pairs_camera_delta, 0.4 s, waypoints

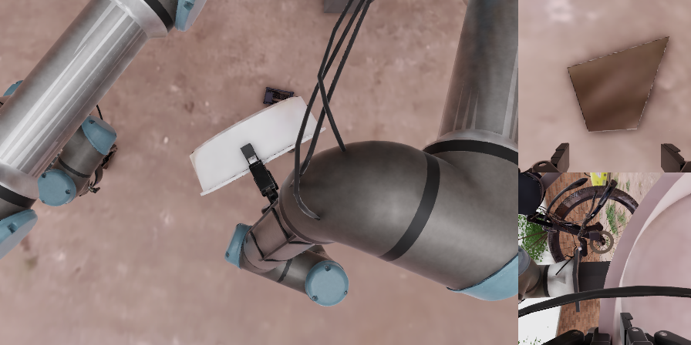R -22 -43 907, -49 -87 -5, 1 -6 100, 12. L -414 -23 1213, -1 -18 98, 56 -81 -14, 87. Camera 1282, 1 18 -98

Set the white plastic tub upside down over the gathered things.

R: position x=+29 y=-60 z=+50 rotation rx=+29.0 ry=-18.3 rz=-18.5 grip=-11 | L: position x=+0 y=+0 z=+0 rotation rx=+0.1 ry=+0.1 rz=-0.2 grip=+1
